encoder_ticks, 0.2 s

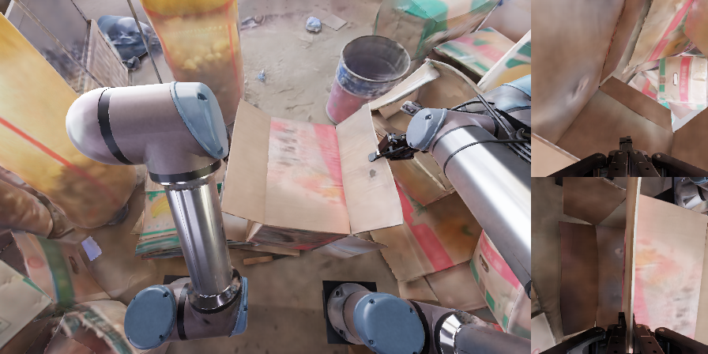R joints -100 -87 -117 -73 127 -10, 409 -297 395, 1 60 -80, 2 80 60, 5. L joints -83 -131 -106 -112 53 221, 341 -2 211, -71 -69 -16, 39 -57 73, 0. Camera 82 0 945, 42 3 -91, 3 -100 -1
908,1056,715,1222,3489,1932,5,1103,559,847,777,2648,4561,0

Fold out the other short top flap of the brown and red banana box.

908,1056,715,1222,3489,1932,0,1085,571,812,805,2630,4555,0
